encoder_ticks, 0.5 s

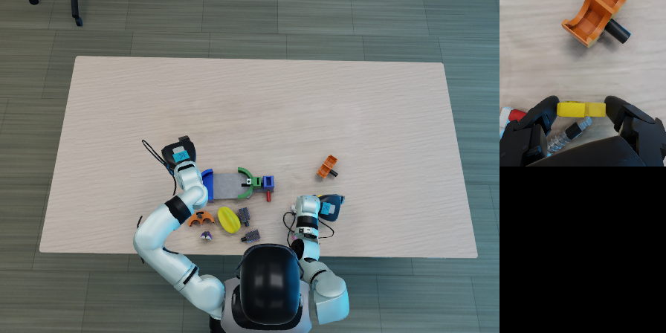R joints -51 8 -34 37 -17 61 -71, 322 -210 33, 47 -2 -88, 6 -100 6, 49, tips -13 52 128, -14 110 126, -47 42 56. L joints -110 72 -94 -10 -14 71 -17, 351 232 256, -1 0 -100, 98 19 -1, 94, tips 19 25 124, 20 136 130, 46 40 54. Camera 59 57 1200, 30 0 -95, 3 -100 1
1469,2137,1664,2475,1851,2741,1236,49,-13,52,128,-14,110,126,-47,42,56,794,2872,982,1932,1883,2851,1852,94,19,25,124,20,136,130,46,40,54

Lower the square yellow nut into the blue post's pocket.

1736,2007,2169,2163,1663,2904,1471,3,-13,52,128,-14,110,126,-47,42,56,794,2872,982,1932,1883,2851,1852,94,19,25,124,20,136,130,46,40,54
